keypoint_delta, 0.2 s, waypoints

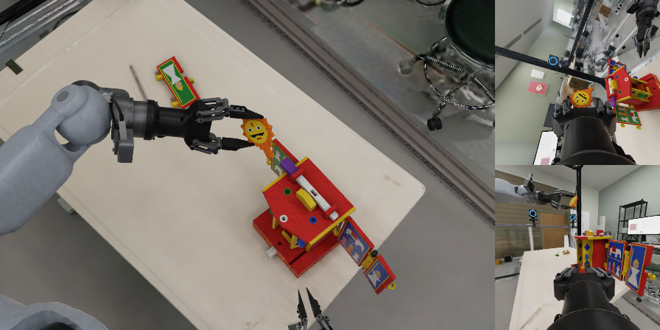R 111 1212 281, -24 9 97, 97 0 24, 16. L 11 954 508, 97 23 1, -21 92 -34, 64. Camera 1335, 0 91 42, 100 0 0

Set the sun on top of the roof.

R500500500504500501496500499 L537491473491507523497539472
